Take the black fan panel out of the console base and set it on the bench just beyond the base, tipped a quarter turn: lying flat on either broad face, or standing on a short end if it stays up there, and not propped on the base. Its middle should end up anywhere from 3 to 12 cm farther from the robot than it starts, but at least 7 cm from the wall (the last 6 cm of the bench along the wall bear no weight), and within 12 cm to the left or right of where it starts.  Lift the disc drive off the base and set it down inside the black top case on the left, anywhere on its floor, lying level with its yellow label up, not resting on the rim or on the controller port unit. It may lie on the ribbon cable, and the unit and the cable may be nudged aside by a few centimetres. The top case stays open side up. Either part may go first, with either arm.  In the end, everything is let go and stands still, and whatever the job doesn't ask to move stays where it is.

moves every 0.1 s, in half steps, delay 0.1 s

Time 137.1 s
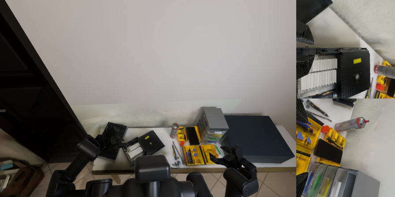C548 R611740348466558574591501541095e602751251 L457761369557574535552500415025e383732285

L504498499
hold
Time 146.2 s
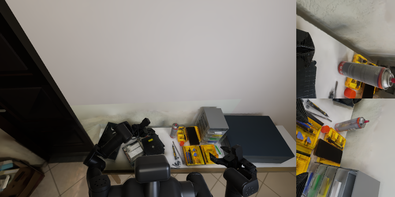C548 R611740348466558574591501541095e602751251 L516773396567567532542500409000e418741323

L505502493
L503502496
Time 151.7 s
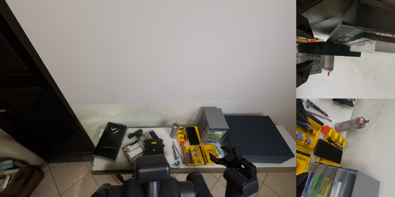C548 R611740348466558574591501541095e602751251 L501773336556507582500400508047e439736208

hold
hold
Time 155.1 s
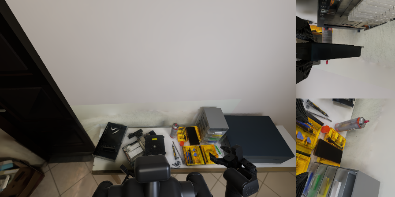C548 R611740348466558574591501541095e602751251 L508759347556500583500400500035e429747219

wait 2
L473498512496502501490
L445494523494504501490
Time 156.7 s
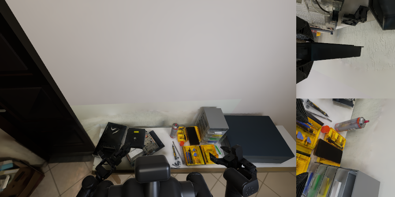C548 R611740348466558574591501541095e602751251 L469755363566509575499401512035e395737236

L428498532495504505490
L430500532494504503490
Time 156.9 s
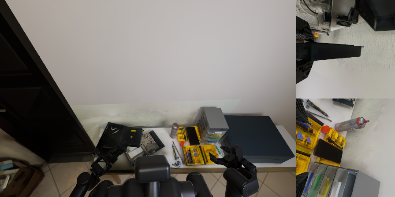C548 R611740348466558574591501541095e602751251 L462754366567511574500401515035e391734240

L430502533494504503490
L430500532494504503490
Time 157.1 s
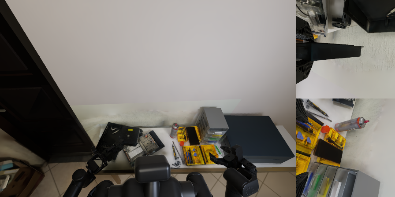C548 R611740348466558574591501541095e602751251 L455755369568513572501402517035e387731243

L430500532492504503490
L428502534492504503490
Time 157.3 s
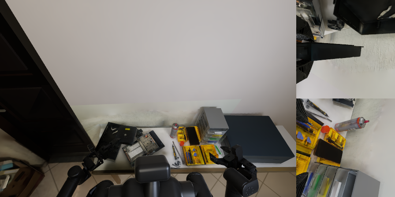C548 R611740348466558574591501541095e602751251 L450755371569515570502402519035e385729246

L428504534493504505490
L428506534492504503490
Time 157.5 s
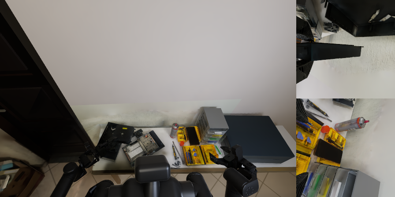C548 R611740348466558574591501541095e602751251 L442756374571519568503403523035e380724252

L430506533490504503490e475464558
L433508531490504503490e479464555
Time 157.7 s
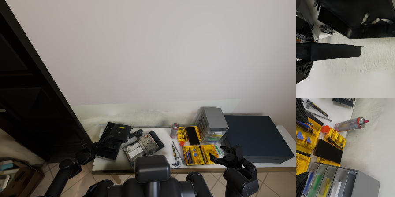C548 R611740348466558574591501541095e602751251 L436757377572521566504404526035e378720258

L455502522
L462498519496500503490
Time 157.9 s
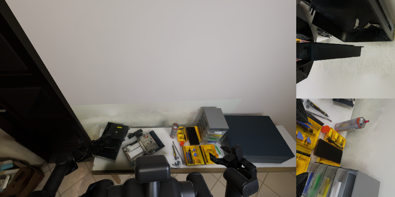C548 R611740348466558574591501541095e602751251 L430758380573524564506405529035e376717263

L466498517496502501490
L466498519496502501490
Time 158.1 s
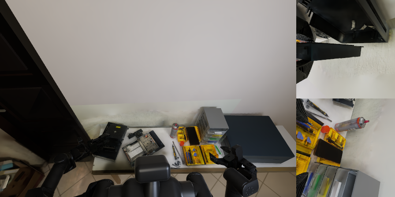C548 R611740348466558574591501541095e602751251 L427758381573525563506405531035e375714266

L470500516
L475500511498500502490
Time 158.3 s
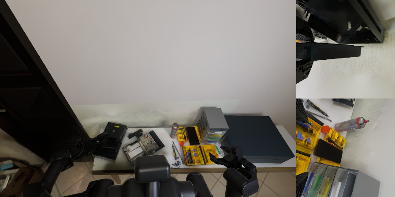C548 R611740348466558574591501541095e602751251 L424758382574526562506405532035e373710270

L479498511
L483494510498500500490
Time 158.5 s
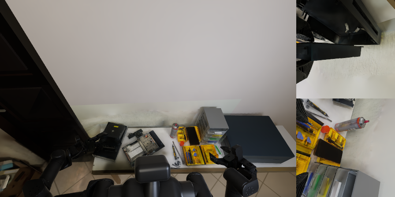C548 R611740348466558574591501541095e602751251 L422759383574527562507406533035e373708273

L483494510
L481492513500502500490
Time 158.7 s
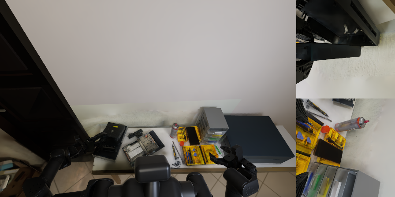C548 R611740348466558574591501541095e602751251 L421760383574528561508406534035e373707274

L481490513
L488486514
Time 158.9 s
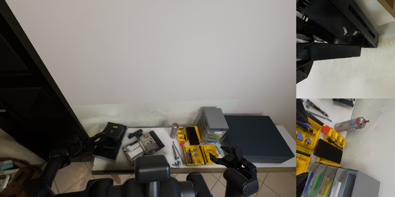C548 R611740348466558574591501541095e602751251 L420760384575529560508407535035e374710275

L493488509
L496496503
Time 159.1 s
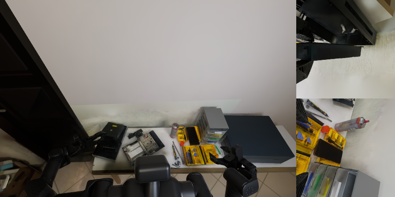C548 R611740348466558574591501541095e602751251 L419759385575528560508406534035e374712275

L496496503
L496496503
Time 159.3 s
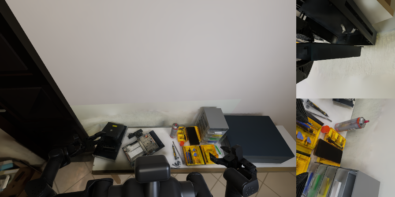C548 R611740348466558574591501541095e602751251 L419759385575528560508406534035e374712275

L496496503
L496496503
L498496500
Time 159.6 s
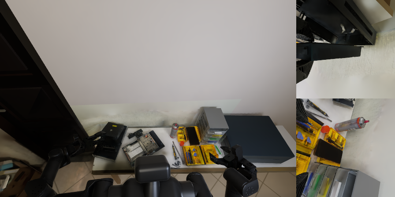C548 R611740348466558574591501541095e602751251 L419759385575528560508406534035e374712275

hold
hold
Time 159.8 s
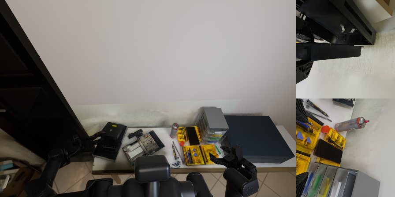C548 R611740348466558574591501541095e602751251 L418759385574528560508406534035e374712275

hold
hold
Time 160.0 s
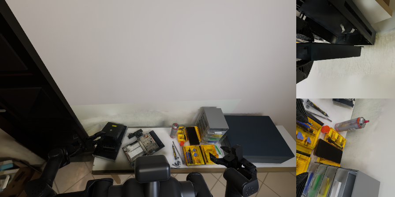C548 R611740348466558574591501541095e602751251 L418759385574528561508406534035e374712275

L501516508496500501490
L502534516
L502538518496498499490
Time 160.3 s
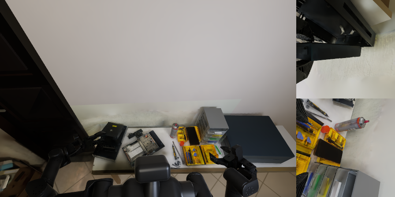C548 R611740348466558574591501541095e602751251 L419761386574530560509407536035e375715276

L502534516
L501532508
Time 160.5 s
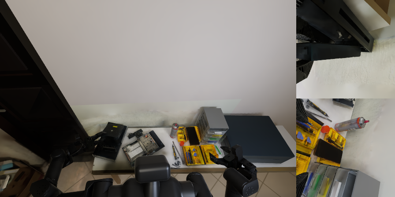C548 R611740348466558574591501541095e602751251 L419765387574530560508407537035e376720278

L501532504
L501518504496500503514
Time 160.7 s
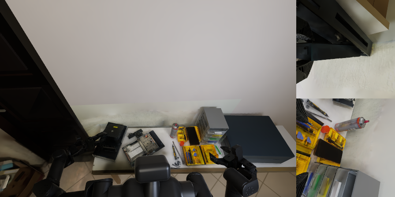C548 R611740348466558574591501541095e602751251 L419769388574531560508408537035e378723279

L503504506493502505508
L503502506489492510513
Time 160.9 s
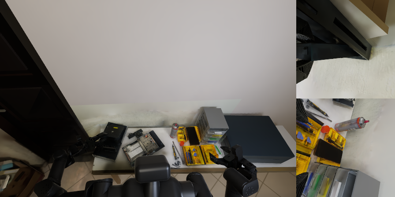C548 R611740348466558574591501541095e602751251 L419770388574532559508408539038e378723279

L501510504484480516509
L507522489478482519513
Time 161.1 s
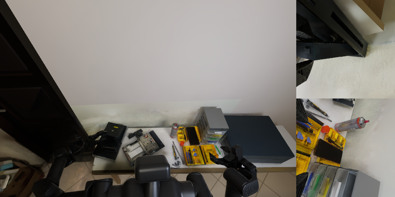C548 R611740348466558574591501541095e602751251 L418768391569536563509410542045e376718278

L512532482476486519510
L510538485472488520512
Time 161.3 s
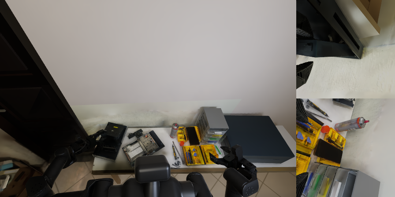C548 R611740348466558574591501541095e602751251 L418769392561544566510413549052e373705276

L508544483468492520509
L506540487470494518511
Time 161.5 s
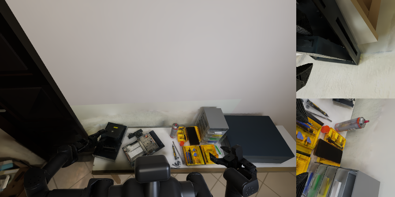C548 R611740348466558574591501541095e602751251 L418772391555555563514420558059e372696278

L507522507478494515508
L506502511489496508505
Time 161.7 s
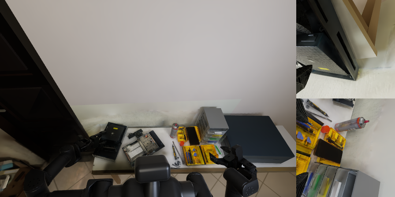C548 R611740348466558574591501541095e602751251 L419778389549566557518428567065e372699277

L504496501498496500500
L499514496488496504507
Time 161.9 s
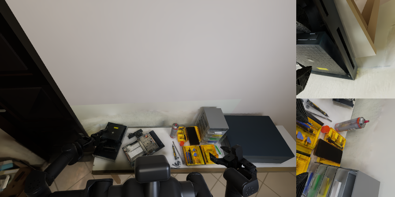C548 R611740348466558574591501541095e602751251 L419776391548567557518429569069e372702277

L499534494477494507506e515598490
L506530499480498505510e522604499
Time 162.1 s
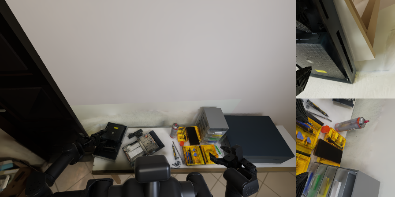C548 R611740348466558574591501541095e602751251 L419779390545572552519435574071e373707276

L507518507486498502507
L494514497490498503505
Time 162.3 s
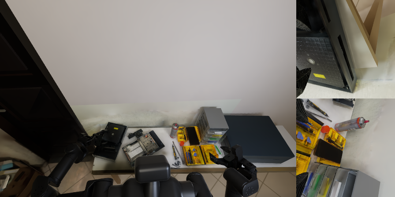C548 R611740348466558574591501541095e602751251 L420781390544576548519440578076e375716276

L492508485e506522487
L492482483e504518481
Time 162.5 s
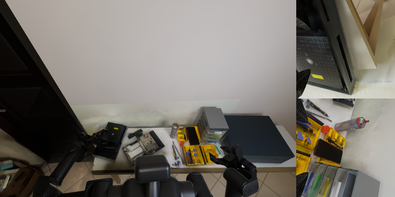C548 R611740348466558574591501541095e602751251 L420781390544577547519442579079e376718276

L498458484
L495440491
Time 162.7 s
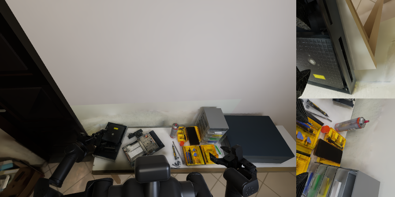C548 R611740348466558574591501541095e602751251 L420778389544577546518442579080e376719275

L492440489e505516491
L495436491e511536494
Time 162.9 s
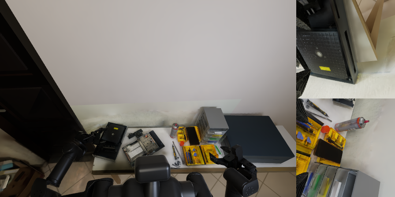C548 R611740348466558574591501541095e602751251 L419771388544577546519442579080e376718274

L500428498
L498454500
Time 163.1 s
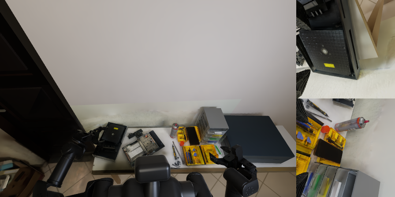C548 R611740348466558574591501541095e602751251 L419764387544578545519443580080e377721273

L496492499e504512501
L496510497e506514501
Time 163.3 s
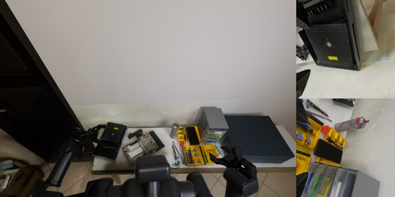C548 R611740348466558574591501541095e602751251 L419759387544577546519442579080e376721273

L498508498
L496508497
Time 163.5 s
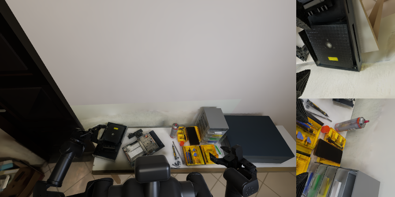C548 R611740348466558574591501541095e602751251 L419760387544577546519442579080e377722273

L496510497
L497508496
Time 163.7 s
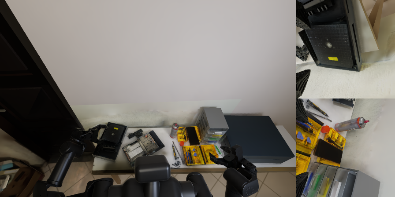C548 R611740348466558574591501541095e602751251 L419760387544577546519442579080e377722273

L498504498
hold
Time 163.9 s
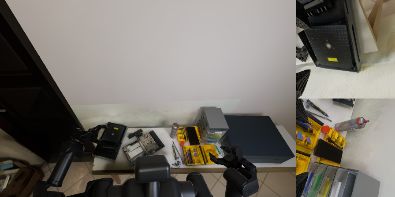C548 R611740348466558574591501541095e602751251 L419760387543578546519442579080e377722273

hold
hold
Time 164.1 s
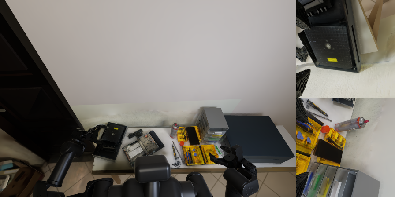C548 R611740348466558574591501541095e602751251 L419760387543578546519442579080e377722273

hold
hold
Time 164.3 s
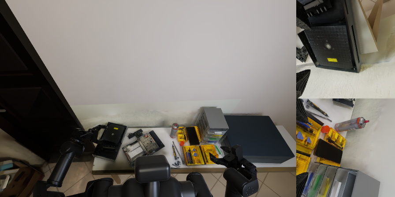C548 R611740348466558574591501541095e602751251 L419760387543578546519442580080e377722273

hold
hold
